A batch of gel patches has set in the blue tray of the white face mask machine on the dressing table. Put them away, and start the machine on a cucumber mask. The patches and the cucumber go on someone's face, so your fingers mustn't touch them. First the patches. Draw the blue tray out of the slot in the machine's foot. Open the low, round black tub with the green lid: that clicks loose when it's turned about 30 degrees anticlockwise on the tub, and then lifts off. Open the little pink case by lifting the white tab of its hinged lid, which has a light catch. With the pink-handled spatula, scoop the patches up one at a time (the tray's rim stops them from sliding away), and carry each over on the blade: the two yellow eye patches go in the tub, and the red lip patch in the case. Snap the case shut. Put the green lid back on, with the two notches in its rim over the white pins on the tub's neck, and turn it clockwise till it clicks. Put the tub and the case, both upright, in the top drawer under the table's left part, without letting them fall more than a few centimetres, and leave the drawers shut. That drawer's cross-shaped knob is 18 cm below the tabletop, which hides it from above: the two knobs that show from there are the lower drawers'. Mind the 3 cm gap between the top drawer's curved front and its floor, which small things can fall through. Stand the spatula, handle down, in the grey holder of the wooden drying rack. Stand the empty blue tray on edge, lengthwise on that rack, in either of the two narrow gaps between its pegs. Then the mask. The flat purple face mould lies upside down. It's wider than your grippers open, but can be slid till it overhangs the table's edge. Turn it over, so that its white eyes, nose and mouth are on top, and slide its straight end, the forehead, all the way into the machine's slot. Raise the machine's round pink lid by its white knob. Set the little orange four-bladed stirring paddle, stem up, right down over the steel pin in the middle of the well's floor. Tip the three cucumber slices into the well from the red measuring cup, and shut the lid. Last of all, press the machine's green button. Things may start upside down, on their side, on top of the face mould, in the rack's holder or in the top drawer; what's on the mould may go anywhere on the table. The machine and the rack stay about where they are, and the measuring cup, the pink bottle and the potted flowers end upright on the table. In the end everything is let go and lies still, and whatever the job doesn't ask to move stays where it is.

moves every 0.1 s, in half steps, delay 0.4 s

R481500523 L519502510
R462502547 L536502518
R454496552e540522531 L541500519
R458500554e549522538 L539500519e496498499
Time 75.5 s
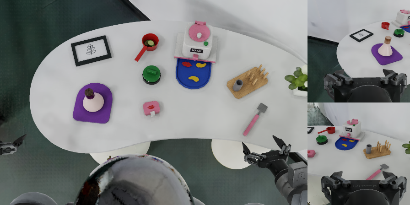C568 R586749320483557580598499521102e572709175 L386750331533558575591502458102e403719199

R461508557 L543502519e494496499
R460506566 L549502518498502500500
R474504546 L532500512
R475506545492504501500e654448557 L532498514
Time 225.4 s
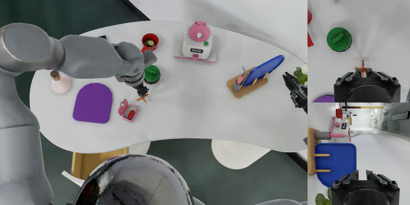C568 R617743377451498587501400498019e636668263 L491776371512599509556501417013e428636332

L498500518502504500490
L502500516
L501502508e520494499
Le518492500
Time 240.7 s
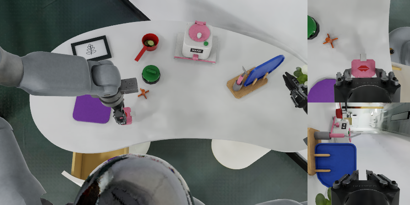C568 R617743377451498587501400498019e636668263 L473775347512599502519500402062e403637325

L469498449498466502490e484480482
L473498447498466500490e498468486
L469500449500466502490
L469502445498466502490
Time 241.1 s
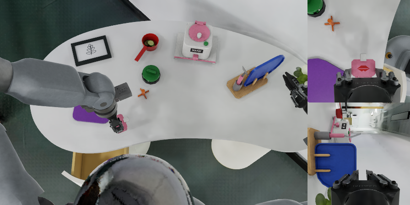C568 R617743377451498587501400498019e636668263 L468773339509600505544500410062e400633321

L473504445498464502490e491488489
L475504449498464502490e495490491
L473506449498466502490
L474508451498464502490
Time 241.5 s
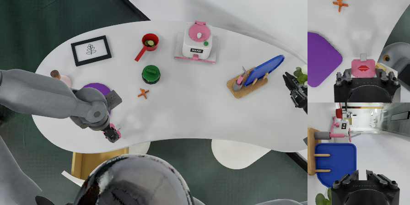C568 R617743377451498587501400498019e636668263 L462774329507600506566500425062e396630318

L476510451498464502490
L480512450498466502490
L482512452498466502490
L485512458496468501490e470532488
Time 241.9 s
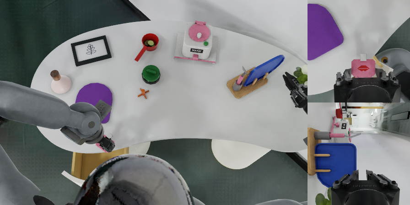C568 R617743377451498587501400498019e636668263 L456775320504600507584501446062e393630315

L490508471496480501490e474528489
L496508480498482500490
L498508482500480500490
L495508478500480502490
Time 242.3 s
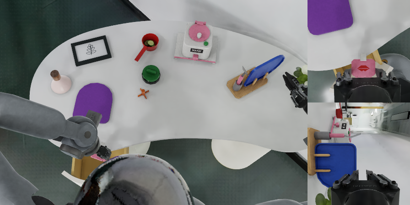C568 R617743377451498587501400498019e636668263 L452777311500600507595502470062e388634314

L496506482498486502490
L498506486498488500490e478528489
L499506490500486500490e474534485
L500506488500484500490
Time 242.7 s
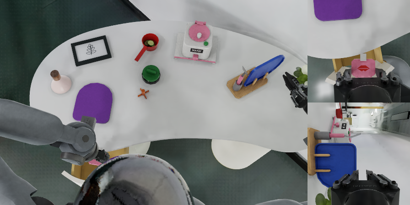C568 R617743377451498587501400498019e636668263 L451778308499600506599502485062e384639312

L500506488498484500490
L499504490498490500490
L499502496e489516493
Le491514493
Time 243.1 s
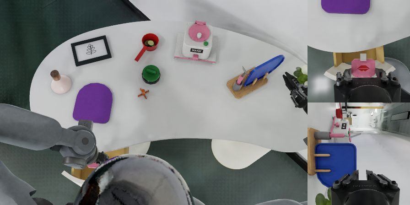C568 R617743377451498587501400498019e636668263 L450780305498600506600503495062e381643310

hold
hold
hold
hold
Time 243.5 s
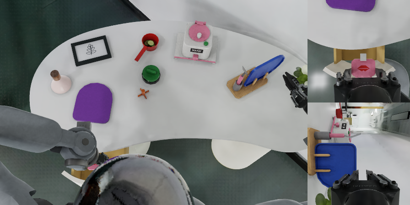C568 R617743377451498587501400498019e636668263 L450780304497600505600503501062e380646310

L500524500504500499490
L502548502
L498562498504500499490
L497562504508500501490e512556517
L496564499506500501490e510560513
L500564498506500501490
